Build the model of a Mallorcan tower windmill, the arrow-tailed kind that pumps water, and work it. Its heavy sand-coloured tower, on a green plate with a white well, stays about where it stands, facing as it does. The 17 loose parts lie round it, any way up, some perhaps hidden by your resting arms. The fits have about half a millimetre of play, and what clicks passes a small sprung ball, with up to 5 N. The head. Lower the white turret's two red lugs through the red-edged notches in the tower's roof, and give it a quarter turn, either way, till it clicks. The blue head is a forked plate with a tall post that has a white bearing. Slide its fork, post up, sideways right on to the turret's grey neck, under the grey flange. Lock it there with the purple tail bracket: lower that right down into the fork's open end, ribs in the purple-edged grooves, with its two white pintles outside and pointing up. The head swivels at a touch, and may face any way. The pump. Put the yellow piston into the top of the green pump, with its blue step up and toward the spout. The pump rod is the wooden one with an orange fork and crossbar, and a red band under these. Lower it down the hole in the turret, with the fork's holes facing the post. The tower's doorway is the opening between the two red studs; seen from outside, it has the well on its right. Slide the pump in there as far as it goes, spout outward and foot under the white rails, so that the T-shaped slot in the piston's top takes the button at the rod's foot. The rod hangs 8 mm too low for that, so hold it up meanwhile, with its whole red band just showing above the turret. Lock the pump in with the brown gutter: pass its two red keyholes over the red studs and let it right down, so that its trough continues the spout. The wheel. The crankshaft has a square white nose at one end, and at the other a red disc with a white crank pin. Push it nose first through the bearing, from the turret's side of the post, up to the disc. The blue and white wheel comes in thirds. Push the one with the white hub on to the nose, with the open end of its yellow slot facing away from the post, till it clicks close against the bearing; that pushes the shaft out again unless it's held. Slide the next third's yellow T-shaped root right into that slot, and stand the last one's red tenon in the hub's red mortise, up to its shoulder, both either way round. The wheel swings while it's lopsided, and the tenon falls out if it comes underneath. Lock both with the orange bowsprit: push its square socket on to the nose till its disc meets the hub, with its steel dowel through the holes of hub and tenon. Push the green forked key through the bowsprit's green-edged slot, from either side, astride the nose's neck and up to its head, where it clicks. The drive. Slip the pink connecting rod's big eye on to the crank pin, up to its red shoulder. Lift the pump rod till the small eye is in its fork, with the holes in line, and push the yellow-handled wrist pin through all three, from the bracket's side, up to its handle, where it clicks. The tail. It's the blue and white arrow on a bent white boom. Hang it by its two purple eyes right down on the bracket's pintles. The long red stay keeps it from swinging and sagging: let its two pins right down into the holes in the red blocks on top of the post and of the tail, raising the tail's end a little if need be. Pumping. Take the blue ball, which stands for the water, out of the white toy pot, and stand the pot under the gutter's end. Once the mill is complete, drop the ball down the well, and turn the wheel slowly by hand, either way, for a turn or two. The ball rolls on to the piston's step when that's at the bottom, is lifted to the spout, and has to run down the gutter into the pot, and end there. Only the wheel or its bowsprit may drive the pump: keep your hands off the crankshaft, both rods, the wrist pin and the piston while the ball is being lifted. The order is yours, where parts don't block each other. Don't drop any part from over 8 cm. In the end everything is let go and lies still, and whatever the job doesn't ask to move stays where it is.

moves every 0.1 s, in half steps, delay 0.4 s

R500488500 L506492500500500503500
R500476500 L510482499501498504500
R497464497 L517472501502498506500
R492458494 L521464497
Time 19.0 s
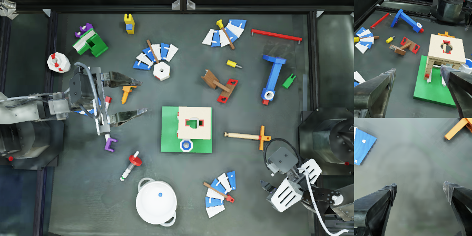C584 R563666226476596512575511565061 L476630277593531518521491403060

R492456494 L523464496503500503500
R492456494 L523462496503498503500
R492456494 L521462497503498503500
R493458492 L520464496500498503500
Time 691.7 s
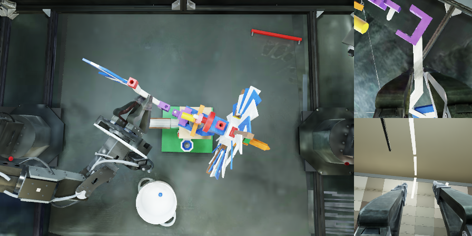C584 R541498237504421439401490506032 L481619275552522582423554534011

R472526498513502491500
R475526498512504489500
R475526498512504489500
R470530499512504489500
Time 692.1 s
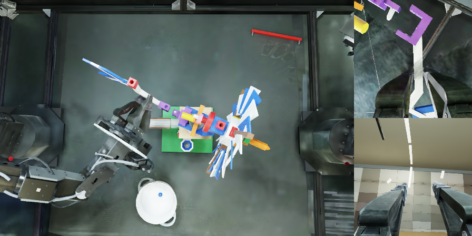C584 R536503235498428430400495508032 L481619275552522582423554534011

R472530501512504489500
R472530501512504489500
R474528501512502489500
R474528504512504489500
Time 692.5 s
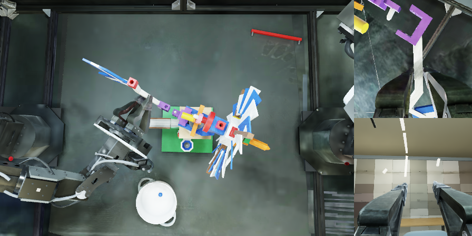C584 R533507234492435424401500511032 L481619275552522582423554534011

R474530504512504489500
R476530505512504489500
R476532505512504489500
R483522504508502493500
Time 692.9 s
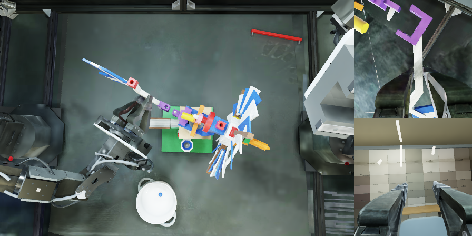C584 R529512233486443419401505513032 L481619275552522582423554534011

R482520507506502492500
R480524507508502491500
R477528510509504489500
R477530510509504489500
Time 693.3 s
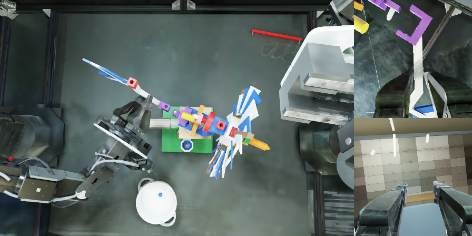C584 R526517234481450415402509517032 L481619275552522582423554534011

R478530508511504491500
R482524507508504493500
R484524509506502492500
R482524510508504491500
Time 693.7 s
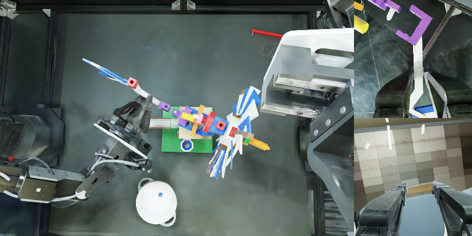C584 R523521234477457413403514519032 L481619275552522582423554534011

R481528511508504488500
R482528513509504489500
R481530514509504489500
R484526512506504492500
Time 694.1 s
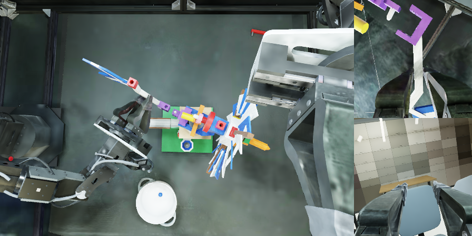C584 R520526235472465411404518523032 L481619275552522582423554534011

R484524512506504492500
R482528513506504489500
R482530516506504489500
R483528514506504489500
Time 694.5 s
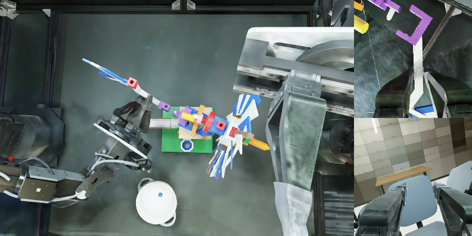C584 R518531237467473410406522527032 L481619275552522582423554534011

R483528514508504491500
R485526513508504491500
R488524513508504491500
R486526515506504489500
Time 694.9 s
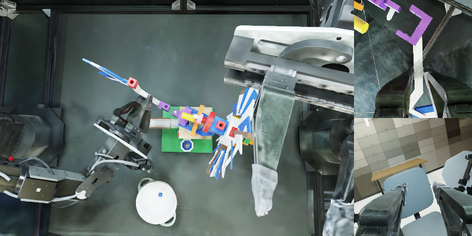C584 R515537239462481409409527532032 L481619275552522582423554534011

R488528516506504489500
R486528517505504490500
R486526517506504492500
R488526516506504492500
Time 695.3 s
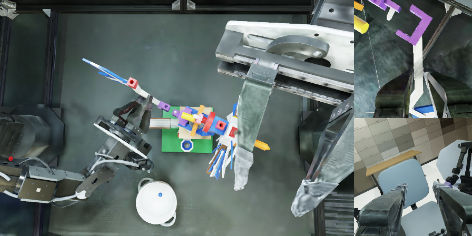C584 R513542241458490410412531537032 L481619275552522582423554534011

R490526516506504489500
R490526516506504489500
R490524519506504492500
R490526519506504492500
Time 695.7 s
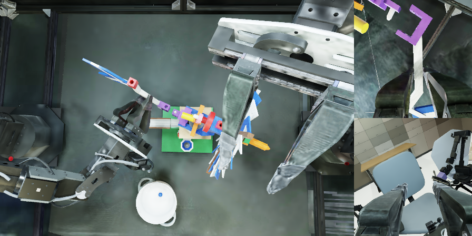C584 R511546243456496411415534541032 L481619275552522582423554534011

R490526519505504490500
R490526519506504489500
R494516511503502495500
R495516512503502495500
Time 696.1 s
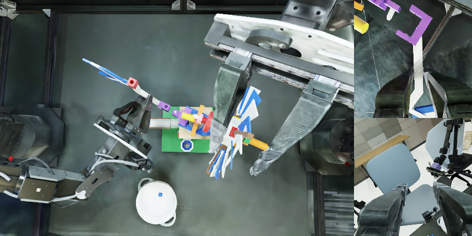C584 R509552247452505412419537546032 L481619275552522582423554534011

R493520514503504492500
R493522519505504490500
R493524522505506490500
R494524521506504492500
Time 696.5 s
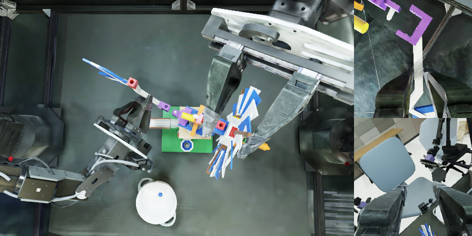C584 R508556249450512414423539550032 L481619275552522582423554534011

R493524519505506490500
R493518514502504493500
R495516512503504495500
R496518517505504493500
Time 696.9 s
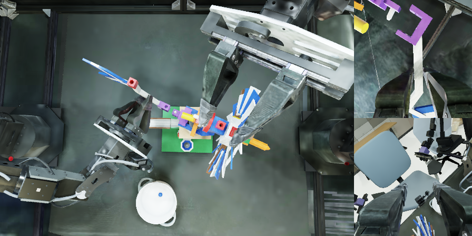C584 R507560252449519416427542554032 L481619275552522582423554534011

R496522520505504490500
R496524522505504490500
R496524522505504490500
R496524522503506492500
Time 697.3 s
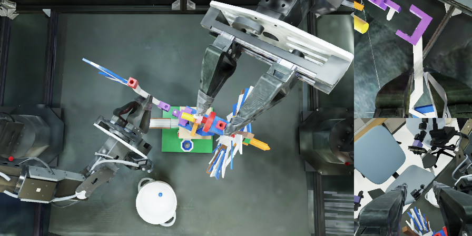C584 R507565256447526419432543559032 L481619275552522582423554534011

R496516514503504495500
R498516513503504495500
R499518517503504492500
R497522521503504492500
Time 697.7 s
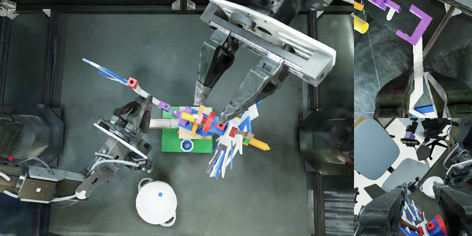C584 R506569259446532422436545563032 L481619275552522582423554534011

R498524523503506492500
R498522523505506490500
R498524523505506490500
R498518515502504493500
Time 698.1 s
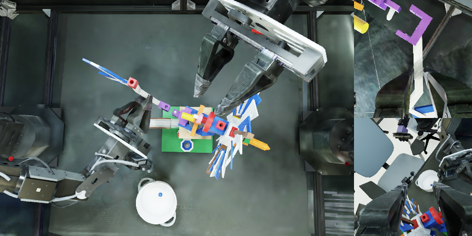C584 R506573263445538425441546567032 L481619275552522582423554534011

R499518517502504493500
R499518517503504492500
R500520521503504492500
R503520521505504493500
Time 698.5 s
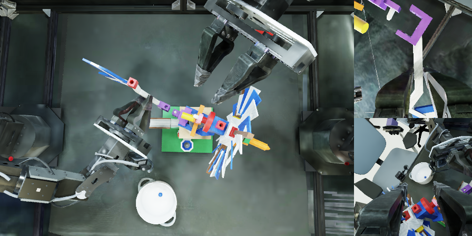C584 R506578268445545430448546571032 L481619275552522582423554534011

R501520523505506493500
R501522523505506490500
R500518516502504493500
R500518516502504493500
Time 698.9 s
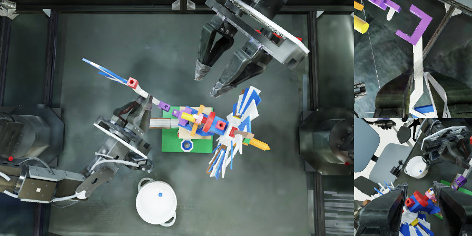C584 R507582271445551434453547575032 L481619275552522582423554534011

R503518519503504492500
R503522521503506492500
R503520521503506492500
R503522524503506492500
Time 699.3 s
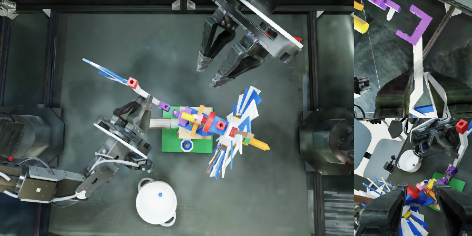C584 R507585275446556437458546578032 L481619275552522582423554534011

R503522524505506490500
R502518517505504493500
R502518514503504495500
R502518517503506495500
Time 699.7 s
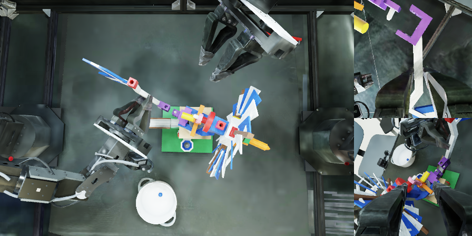C584 R508590279447562442465546581032 L481619275552522582423554534011

R503524519503506492500
R504528520504506489500
R504530520504506489500
R503528519502506490500
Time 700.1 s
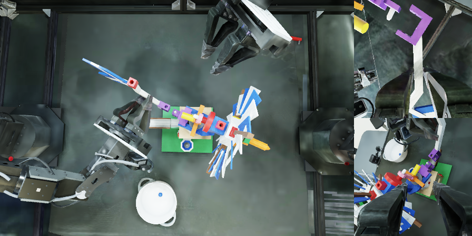C584 R509593283448567447470544585032 L481619275552522582423554534011

R503524516502506493500
R497524503
R491522492
R488520486
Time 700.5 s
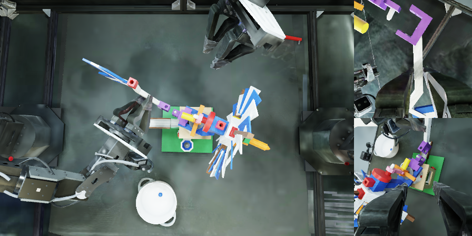C584 R510597287450572451476542587032 L481619275552522582423554534011

R489520481
R489518478
R489518478
R489514481
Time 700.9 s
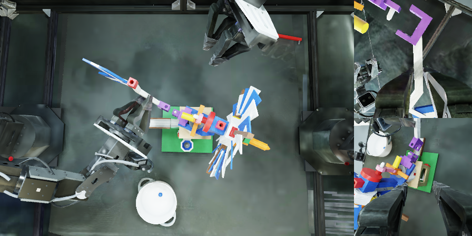C584 R510600289451574454480541589032 L481619275552522582423554534011

R491510481
R491510481
R493512482
R491510481
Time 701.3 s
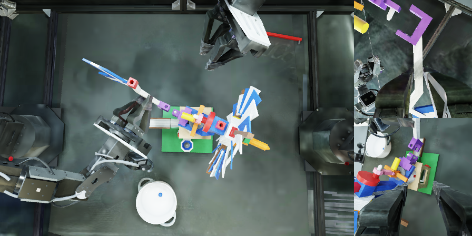C584 R508603288451574454481542589032 L481619275552522582423554534011

R493510482
R493508482
R494510484
R494510481
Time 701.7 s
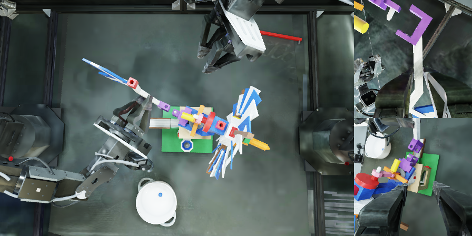C584 R507605287451574454481542589032 L481619275552522582423554534011

R493510482
R494508484
R493510482
R493508482
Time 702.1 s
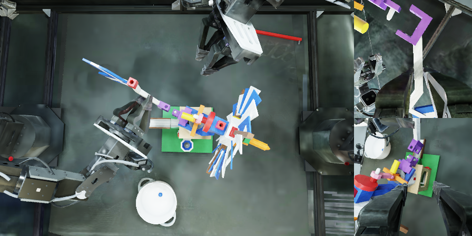C584 R507606286451574454481542589032 L481619275552522582423554534011

R493510482
R494508484
R495506486
R497506487
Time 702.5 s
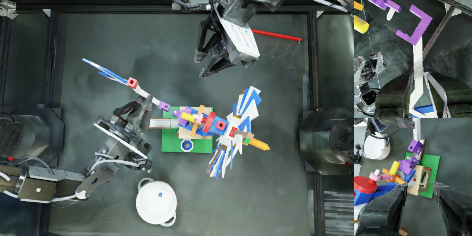C584 R506607286451574454481542589032 L481619275552522582423554534011

R497504487
R498504489
R497504487
R498502489
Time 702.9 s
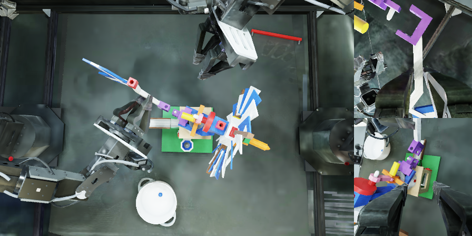C584 R506608285451574455481542589032 L481619275552522582423554534011

R498502491
R499500496
hold
hold
hold
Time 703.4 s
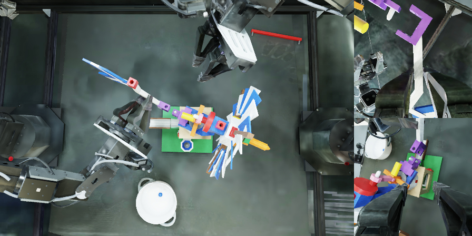C584 R505608284451574453479542588032 L481619275552522582423554534011

hold
L505502496499498496490
L509504492499498493490
L509502492500498494490
L508498493
L506498495
L505498496
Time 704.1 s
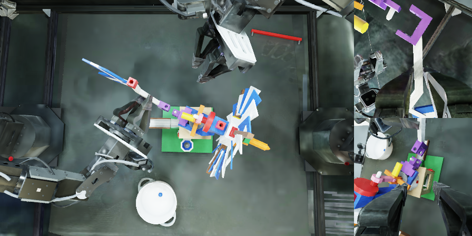C584 R505608283451573453479543588032 L481619275552521583424556533011

L506498498
L504498499
hold
hold
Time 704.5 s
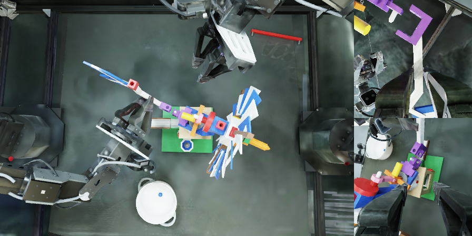C584 R505608283451573453479543588032 L481619274552520583424556533011

hold
hold
L502500499
L506500498
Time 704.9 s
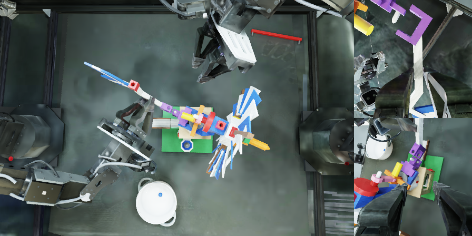C584 R505608283451573453479543588032 L482619274552520583425557533011

L507502496
L507502496
L507500496
L509500495
L509500495499500498490
L509502495
L509502495
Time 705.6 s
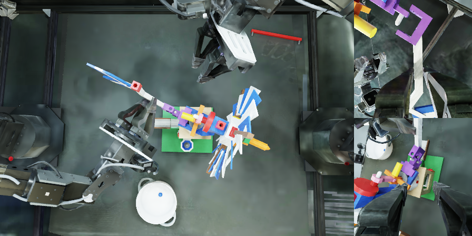C584 R505608283451573453479543588032 L483619273552520583425557533011

L509500495
L505500496
hold
hold
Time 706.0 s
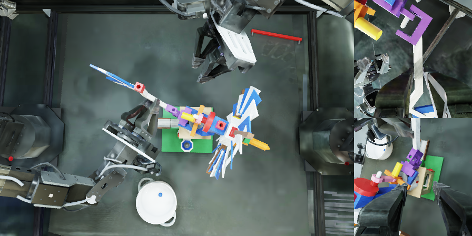C584 R505608283451573453479543588032 L485619273552520583425557533011

hold
hold
L497502500
L496504498
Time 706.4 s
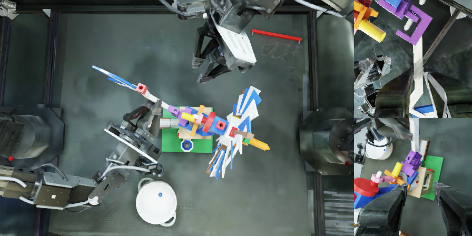C584 R505608283451573453479543588032 L486619272552520583425558533011

L497504500
L497504500
L496504501
L497504500
L497504503
L497504503
L497504500
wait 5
L500502500
L500504500
L498508501
L498508501
L501508502
L501508502
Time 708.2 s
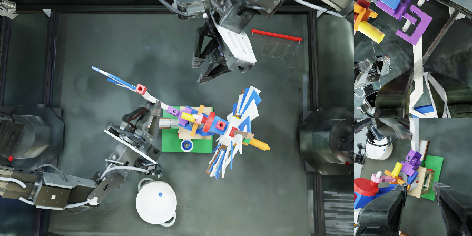C584 R505608283451573453479543588032 L485620272552520583425558533011

L500506500
hold
hold
hold
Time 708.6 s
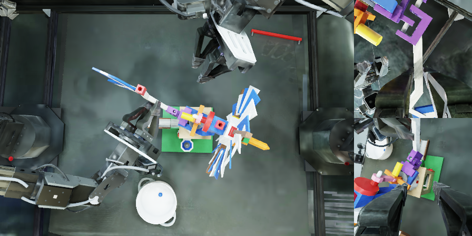C584 R505608283451573453479543588032 L485621272552520583425558533011

hold
L500508500
L500514500500500497490
L500514500
L500510500
L500508503
L498510501498500501490
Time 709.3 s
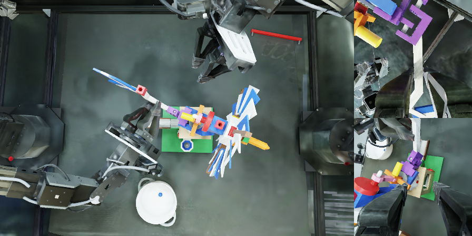C584 R505608283451573453479543588032 L485622272552520583426558533011

L496512501497498503490
L496510501
L497508500
L498508501
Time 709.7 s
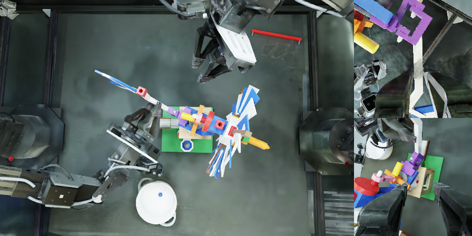C584 R505608283451573453479543588032 L485624272552519583426559533011

L497508503
L497508500
L497510503
L497508503
L498506501
L498506501
L498506501
L496508501
L499506498
L498506501
hold
L498504501
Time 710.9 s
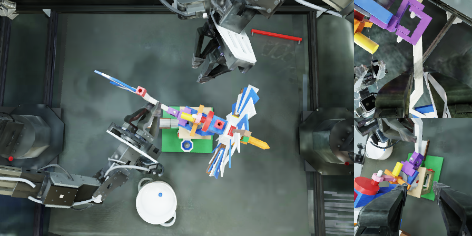C584 R505608283451573453479543588032 L485624272552520583426559532011

L500504500
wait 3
L498506501
L498504501
hold
hold
L500500500
L502496499501500504490
hold
hold
L498500501501500502515
L498500501501500502515
L501498502501500502512
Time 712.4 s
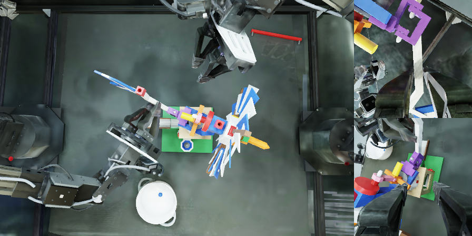C584 R505608283451573453479543588032 L485624272552520583425559532011

L503492500
L504490499
L504490499
L504492499
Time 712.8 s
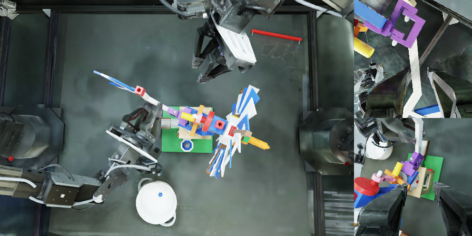C584 R505608283451573453479543588032 L485626272550522583424556531024

L495490488
L487488476
L489490478
L487490479
